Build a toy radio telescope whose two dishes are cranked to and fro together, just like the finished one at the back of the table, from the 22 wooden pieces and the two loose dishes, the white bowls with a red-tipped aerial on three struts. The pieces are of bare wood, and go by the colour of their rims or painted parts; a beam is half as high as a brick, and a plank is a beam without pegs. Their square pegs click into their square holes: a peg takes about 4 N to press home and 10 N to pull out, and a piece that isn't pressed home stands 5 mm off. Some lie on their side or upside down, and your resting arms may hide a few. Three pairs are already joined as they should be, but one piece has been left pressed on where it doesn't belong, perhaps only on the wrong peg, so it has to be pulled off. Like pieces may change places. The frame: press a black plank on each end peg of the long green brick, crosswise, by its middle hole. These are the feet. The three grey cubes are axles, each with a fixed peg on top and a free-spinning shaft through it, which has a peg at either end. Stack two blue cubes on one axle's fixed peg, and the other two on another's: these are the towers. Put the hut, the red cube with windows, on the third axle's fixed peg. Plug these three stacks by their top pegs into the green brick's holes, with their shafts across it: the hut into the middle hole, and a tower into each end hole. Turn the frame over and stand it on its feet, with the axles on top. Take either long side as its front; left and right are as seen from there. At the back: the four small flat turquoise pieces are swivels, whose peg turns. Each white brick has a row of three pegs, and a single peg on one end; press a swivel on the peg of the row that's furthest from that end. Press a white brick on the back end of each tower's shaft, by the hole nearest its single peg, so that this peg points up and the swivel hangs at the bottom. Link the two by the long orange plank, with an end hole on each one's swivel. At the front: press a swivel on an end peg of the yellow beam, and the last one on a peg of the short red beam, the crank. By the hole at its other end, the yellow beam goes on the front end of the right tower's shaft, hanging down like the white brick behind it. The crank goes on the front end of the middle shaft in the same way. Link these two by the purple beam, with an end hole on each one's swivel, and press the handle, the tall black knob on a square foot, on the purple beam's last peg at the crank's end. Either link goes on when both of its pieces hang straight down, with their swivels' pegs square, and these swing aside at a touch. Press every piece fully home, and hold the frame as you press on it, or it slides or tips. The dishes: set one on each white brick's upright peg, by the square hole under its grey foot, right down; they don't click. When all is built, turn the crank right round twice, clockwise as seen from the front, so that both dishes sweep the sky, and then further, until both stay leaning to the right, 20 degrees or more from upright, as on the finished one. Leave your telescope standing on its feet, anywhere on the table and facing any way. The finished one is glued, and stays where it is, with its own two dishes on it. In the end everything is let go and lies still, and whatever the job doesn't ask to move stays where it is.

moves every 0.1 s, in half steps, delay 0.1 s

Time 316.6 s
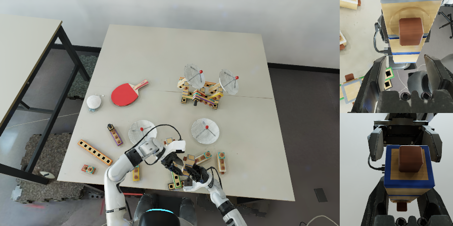C562 R522709302428447545487446417031e570720242 L520717297571554455489446417051e457684287

L513510491
L511510491498502500500
L508506493498500500460
L502504498498500500460
L500502500498500500462
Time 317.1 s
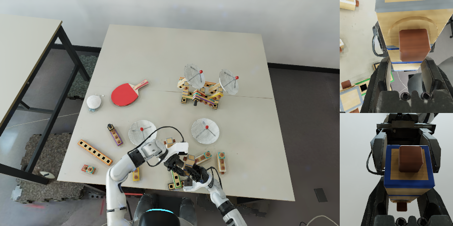C562 R522709302428447545487446417031e570720242 L523719295570555454488446417035e459685287

L498502500498500500469
L498502498498500500469
L498502498500500500469
hold
hold
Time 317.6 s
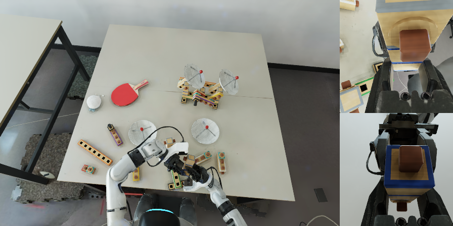C562 R522709302428448545487446417031e570720242 L523719295570554454488446417031e459685287

hold
hold
R500500500500500500521
R500500500500500500521
R500500500500500500517
hold
